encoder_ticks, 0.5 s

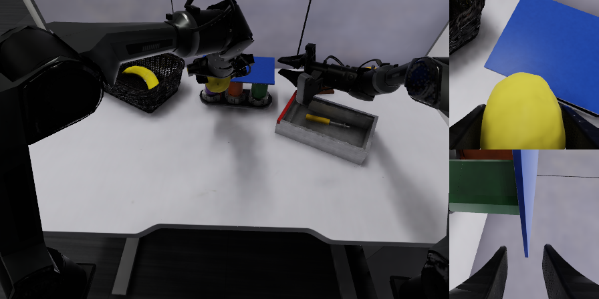R joints 5 140 -91 -67 -59 -49, 555 -112 114, 54 83 -14, 7 12 99, 29. L joints -44 116 -96 39 59 -73, 447 63 155, 58 17 -80, 30 -95 1, 59. Camera -93 16 536, 63 4 -77, 5 -100 -1
2106,3642,1015,1282,1373,1488,29,1551,3365,959,2492,2724,1212,59

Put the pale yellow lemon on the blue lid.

2106,3642,1015,1282,1373,1488,30,1593,3468,746,2409,2722,1442,19
